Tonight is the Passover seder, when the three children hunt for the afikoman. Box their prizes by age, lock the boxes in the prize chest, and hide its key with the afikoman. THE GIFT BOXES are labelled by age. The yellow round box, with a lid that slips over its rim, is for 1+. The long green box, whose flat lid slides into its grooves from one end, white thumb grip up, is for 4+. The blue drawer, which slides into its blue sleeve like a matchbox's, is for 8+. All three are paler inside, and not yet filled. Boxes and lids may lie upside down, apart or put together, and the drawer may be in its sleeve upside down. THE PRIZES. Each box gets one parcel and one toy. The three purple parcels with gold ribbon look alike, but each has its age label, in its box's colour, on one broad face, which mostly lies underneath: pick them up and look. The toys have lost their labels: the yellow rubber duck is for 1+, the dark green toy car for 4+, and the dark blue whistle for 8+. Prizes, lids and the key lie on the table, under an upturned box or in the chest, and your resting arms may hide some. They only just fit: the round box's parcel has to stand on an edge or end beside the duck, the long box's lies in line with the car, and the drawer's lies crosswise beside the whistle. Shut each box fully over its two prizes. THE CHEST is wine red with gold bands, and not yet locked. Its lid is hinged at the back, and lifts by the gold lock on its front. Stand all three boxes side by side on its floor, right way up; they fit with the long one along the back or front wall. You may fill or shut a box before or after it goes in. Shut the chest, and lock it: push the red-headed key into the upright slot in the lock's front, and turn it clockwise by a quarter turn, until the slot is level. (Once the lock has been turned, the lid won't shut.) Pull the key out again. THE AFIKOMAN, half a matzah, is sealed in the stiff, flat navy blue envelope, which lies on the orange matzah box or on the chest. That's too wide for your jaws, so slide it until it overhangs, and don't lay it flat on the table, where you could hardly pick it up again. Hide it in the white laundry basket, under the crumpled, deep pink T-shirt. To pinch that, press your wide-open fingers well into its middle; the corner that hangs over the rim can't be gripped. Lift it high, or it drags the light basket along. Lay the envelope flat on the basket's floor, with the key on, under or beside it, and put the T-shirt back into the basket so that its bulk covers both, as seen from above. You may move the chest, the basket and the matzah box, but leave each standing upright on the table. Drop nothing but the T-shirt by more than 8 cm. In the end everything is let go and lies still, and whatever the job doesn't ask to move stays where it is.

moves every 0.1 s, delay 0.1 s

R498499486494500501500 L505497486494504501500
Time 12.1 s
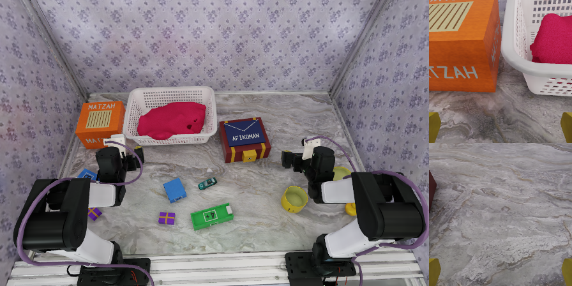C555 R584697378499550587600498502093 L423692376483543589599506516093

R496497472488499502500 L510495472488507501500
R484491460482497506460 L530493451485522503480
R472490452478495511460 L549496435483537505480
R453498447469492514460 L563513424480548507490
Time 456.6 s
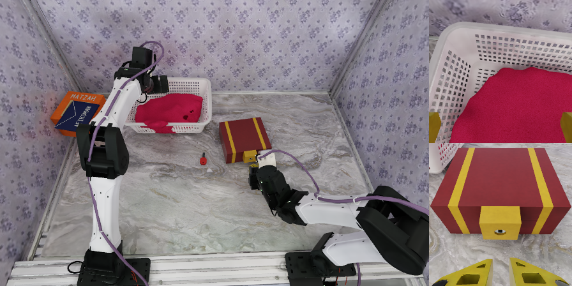C555 R541691360484549586598500518011 L443670433491575566599497516093

hold
hold
R512507490490499491540 L500514501498501500500
R526513481481498483540 L500527503496503500500
R536508476474497479530 L500542504493503501500
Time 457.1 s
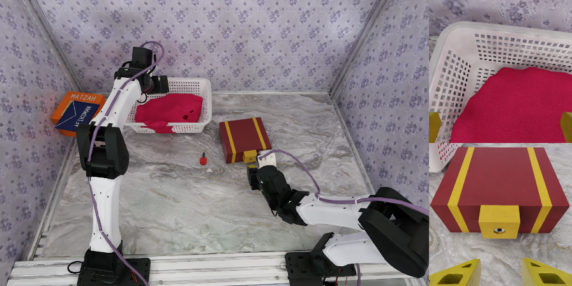C555 R542691359485550585598499518040 L443671433491575565599498516093

R540504475470495478510 L500552507492504501500
R543502471464493479506 L498556509493503502500
R545504464460491480500 L498555509495503502500
R548501458455489485500 L497545509498502502500
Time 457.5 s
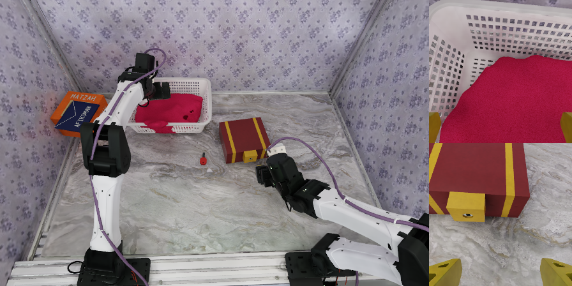C555 R553685357494566574598489518060 L444680432492579561599498515093

R550497453451488490500 L497538510
R551490454452490499500 L497536511
R548485456454491506500 L497539510
R538492465463494508500 L496541507499502501500
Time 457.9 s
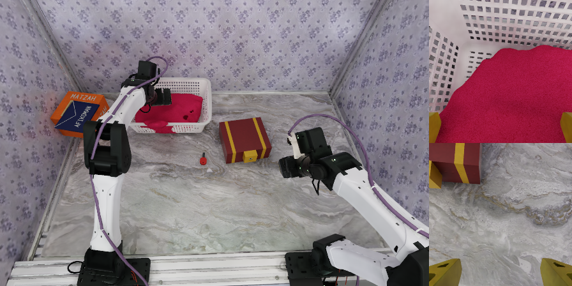C555 R573677354502587550597487519060 L444688432492580560599499514093

R528496474472496509500 L496541506
R509502477480494508500 L496536505
R498504481486494507500 L496534503497501501500
R492505483489494506500 L496533500495501501500
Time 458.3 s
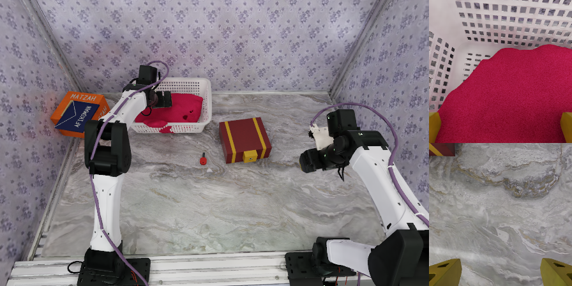C555 R584673351500595532598494519060 L444691434492578562599498514093

R492504486491495506500 L497533499495501501500
R493503488492496505500 L497533499495501501500
R494503489492496505500 L497533499495501501500
R495503491493497504500 L497532498494501501500
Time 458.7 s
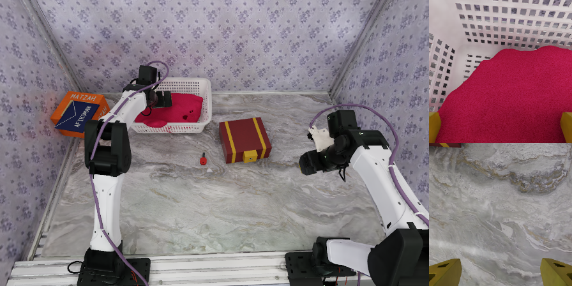C555 R583673349497596528598497522060 L444691434492577563599498514093

R497502493495498503500 L497530496494501501500
R498501494496499502500 L499527494493500500500
R499500497 L501524492493500500500
L503522491493500500500
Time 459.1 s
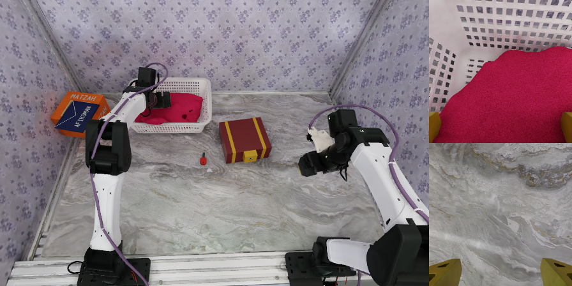C555 R582674348494597524597500524060 L442693436492576564599500513093

L503521490493500500500
L503520490492500500500
L503520490492500500500
L504520490492500500500
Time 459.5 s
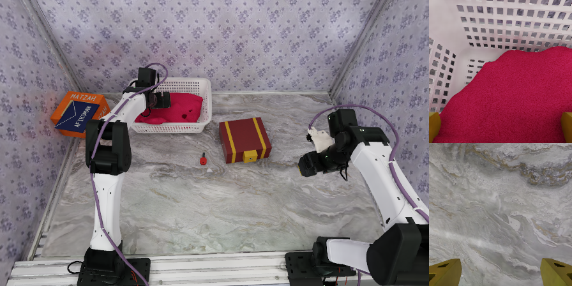C555 R582674347493597523597501524060 L442693436492576564599500513093

L503520489492500500500
L503520489492500500500
L504520489492501500500
L503520489492501500500
L503520489492500500500
L500500500500500500500
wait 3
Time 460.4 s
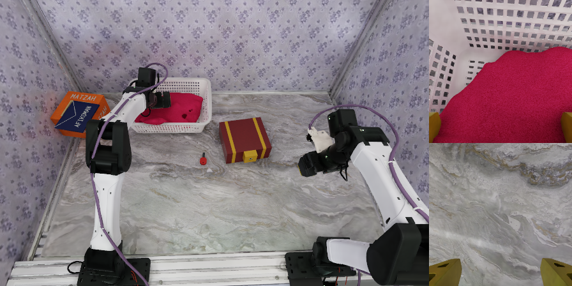C555 R582674347493597523597501524060 L442693437492576564599500513093

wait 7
L501505494496500500500
L502510490493500499500
L503511488492500499500
L504512487491500499500
L504511488492501499460
L504511488492501499460
L503512488492500499460
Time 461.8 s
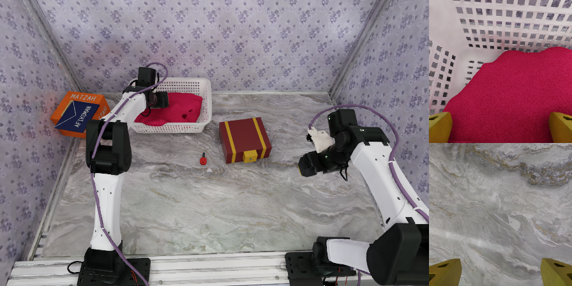C555 R582674347493597523597501524060 L442693437492576564599499513064

L504511488493500499460
L505509489493501499460
L509509489494501499475
L511507490495502499486
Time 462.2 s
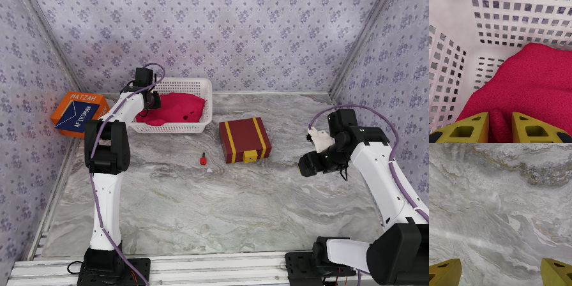C555 R582674347493597523597501524060 L439695436490578562599500515015

L511507491495502499487
L510506491495502499487
L510506492495502499490
L508506493496502499490
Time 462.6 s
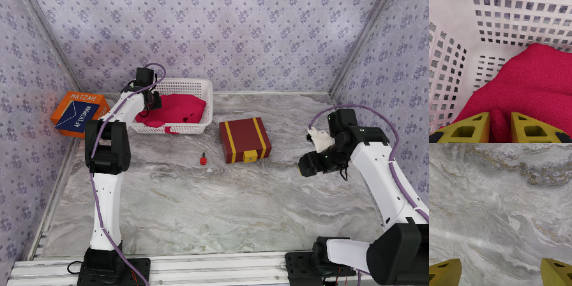C555 R582674347493597523597501524060 L440695435491578561599500515014

L504506495497501499490
L501506496
L501505497
L501505497
